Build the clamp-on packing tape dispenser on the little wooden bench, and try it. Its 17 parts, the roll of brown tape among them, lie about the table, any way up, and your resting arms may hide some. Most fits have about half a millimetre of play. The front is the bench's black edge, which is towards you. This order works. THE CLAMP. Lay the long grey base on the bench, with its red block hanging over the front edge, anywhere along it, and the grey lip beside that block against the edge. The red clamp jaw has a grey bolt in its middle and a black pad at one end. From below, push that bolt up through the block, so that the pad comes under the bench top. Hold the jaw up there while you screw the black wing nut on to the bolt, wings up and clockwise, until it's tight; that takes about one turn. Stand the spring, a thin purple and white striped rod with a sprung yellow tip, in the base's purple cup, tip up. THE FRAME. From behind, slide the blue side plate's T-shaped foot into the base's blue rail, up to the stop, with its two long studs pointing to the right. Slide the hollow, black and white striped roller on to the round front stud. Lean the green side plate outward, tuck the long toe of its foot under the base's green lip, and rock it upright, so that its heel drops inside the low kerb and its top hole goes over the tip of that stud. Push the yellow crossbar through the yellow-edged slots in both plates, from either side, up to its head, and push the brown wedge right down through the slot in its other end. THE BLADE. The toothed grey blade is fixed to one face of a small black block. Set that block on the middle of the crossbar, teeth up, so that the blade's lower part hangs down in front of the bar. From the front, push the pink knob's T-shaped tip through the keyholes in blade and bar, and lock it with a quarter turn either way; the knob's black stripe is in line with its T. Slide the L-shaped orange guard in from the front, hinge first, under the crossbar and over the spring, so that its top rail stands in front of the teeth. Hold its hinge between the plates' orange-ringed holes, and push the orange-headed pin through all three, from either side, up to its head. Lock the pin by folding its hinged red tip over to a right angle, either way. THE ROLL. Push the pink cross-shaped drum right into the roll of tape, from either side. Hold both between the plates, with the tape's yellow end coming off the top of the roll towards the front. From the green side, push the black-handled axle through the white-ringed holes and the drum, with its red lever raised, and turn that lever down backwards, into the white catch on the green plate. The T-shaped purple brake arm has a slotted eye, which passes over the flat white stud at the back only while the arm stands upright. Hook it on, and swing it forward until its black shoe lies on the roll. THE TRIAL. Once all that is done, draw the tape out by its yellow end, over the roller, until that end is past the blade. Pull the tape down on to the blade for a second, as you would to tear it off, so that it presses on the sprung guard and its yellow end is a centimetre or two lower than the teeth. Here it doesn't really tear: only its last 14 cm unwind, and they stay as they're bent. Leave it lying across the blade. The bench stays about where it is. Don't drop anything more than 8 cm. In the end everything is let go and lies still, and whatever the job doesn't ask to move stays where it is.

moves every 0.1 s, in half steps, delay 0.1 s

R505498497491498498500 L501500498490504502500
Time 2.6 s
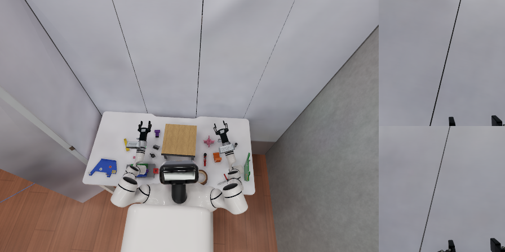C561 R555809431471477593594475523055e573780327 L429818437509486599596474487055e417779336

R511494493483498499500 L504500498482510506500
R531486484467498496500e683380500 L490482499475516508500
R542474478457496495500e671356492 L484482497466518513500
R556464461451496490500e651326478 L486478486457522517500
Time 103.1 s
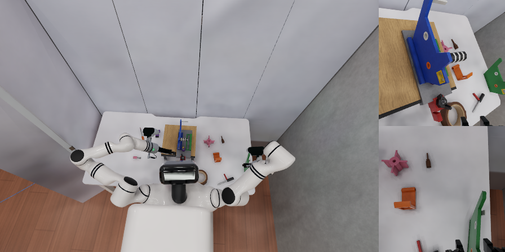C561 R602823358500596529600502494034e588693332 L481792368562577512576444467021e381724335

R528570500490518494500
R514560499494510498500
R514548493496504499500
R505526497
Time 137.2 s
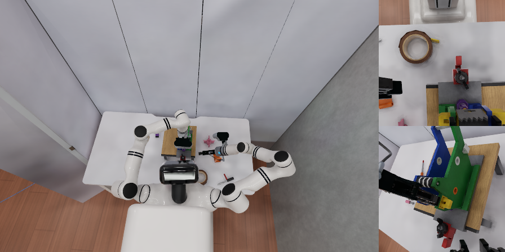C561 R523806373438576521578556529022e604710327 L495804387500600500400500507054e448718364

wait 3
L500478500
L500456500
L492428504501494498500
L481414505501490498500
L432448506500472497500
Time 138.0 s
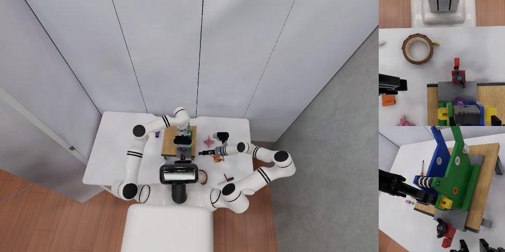C561 R523806373438576521578556529022e604710327 L493792386500600500400500504054e442714363

L390486504498454493500
L364520506497450495500
L367534509497450495500
L373546506497448495500
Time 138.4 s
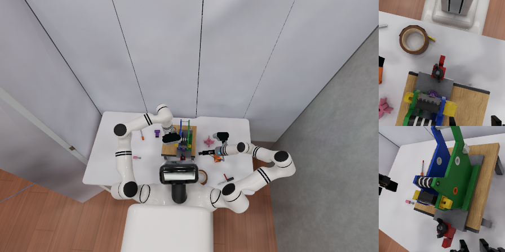C561 R523806373438576521578556529022e604710327 L470794387505600499404504471054e422712361

L374550504495446496500e390504460
L375556502496446499500e407502456
L381556502497444497500
L383560499497444500500
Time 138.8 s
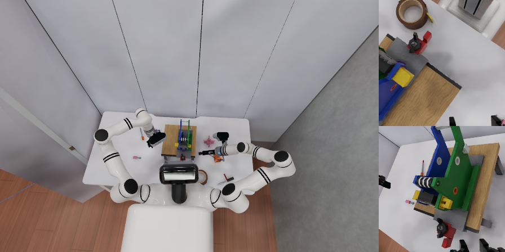C561 R523806373438576521578556529022e604710327 L443807387508600498427505432054e401715353

L381564499495442503500
L386568499495444506500
L385572500498442509500
L392576501501446511500
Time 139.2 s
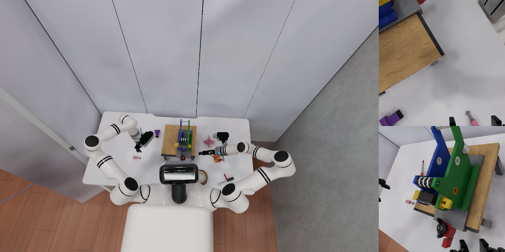C561 R523806373438576521578556529022e604710327 L423820387505600498456501410054e393719348

L392578501501446514500
L412580502504452514500
L428580502504458514500
L457574501504476508500
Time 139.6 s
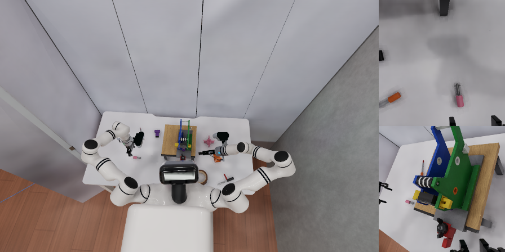C561 R523806373438576521578556529022e604710327 L404836387494600501491500400054e390726346

L479572500502490504500
L493558499
L497544497
L500522500e508508506
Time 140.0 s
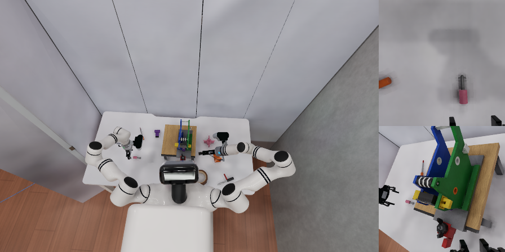C561 R523806373438576521578556529022e604710327 L401848388493600501495501400054e391733347

L497508500e506498505
L501498508
L499498507
L499498504
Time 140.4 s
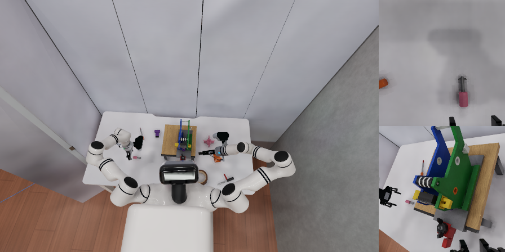C561 R523806373438576521578556529022e604710327 L401849387493600501495501400054e391734348

hold
hold
hold
hold
L504518498500498500481
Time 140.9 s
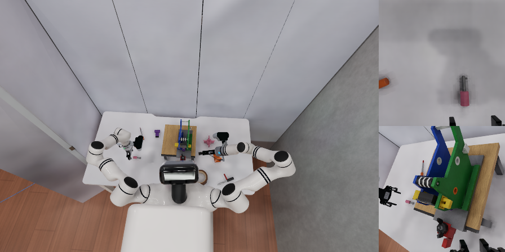C561 R523806373438576521578556529022e604710327 L401849388492600501495501400054e392735348

L508536499500498500481
L514554499500498500489
L514564499
L509554495
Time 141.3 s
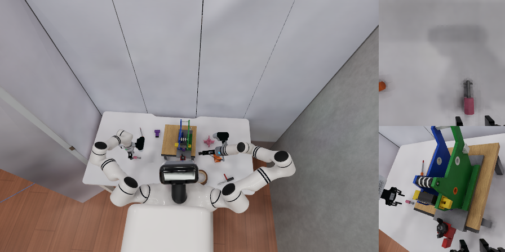C561 R523806373438576521578556529022e604710327 L403859388492600502497501400035e395741349

L504540495
L500528497
L500520497
L500512497
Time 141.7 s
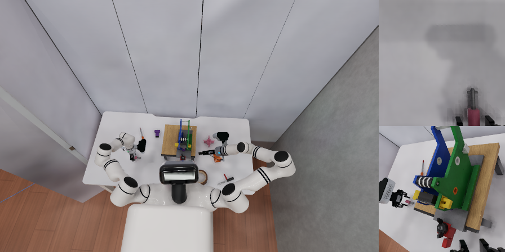C561 R523806373438576521578556529022e604710327 L403864388492600501497501400035e397745350

L497504497
hold
hold
hold
L497500500500498500464
